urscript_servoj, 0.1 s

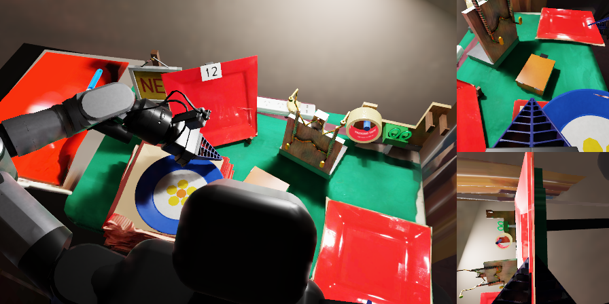R joints 88 -17 15 -143 -24 -33 -15, 147 -310 9, 92 -34 -20, -21 1 -98, 6. L joints -89 91 -80 -106 -24 -48 -17, 376 95 125, 7 -84 -54, -100 -9 0, 0. Camera -76 -40 843, 55 13 -83, 24 -97 0
servoj([1.5330, -0.3042, 0.2644, -2.4990, -0.4267, -0.5815, -0.2582]) # right
rq_move(240) # right
servoj([-1.5581, 1.5806, -1.4017, -1.8498, -0.4265, -0.8440, -0.2957]) # left
rq_move(255) # left

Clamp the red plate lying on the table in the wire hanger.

servoj([1.5320, -0.3024, 0.2640, -2.4999, -0.4205, -0.5894, -0.2509]) # right
rq_move(255) # right
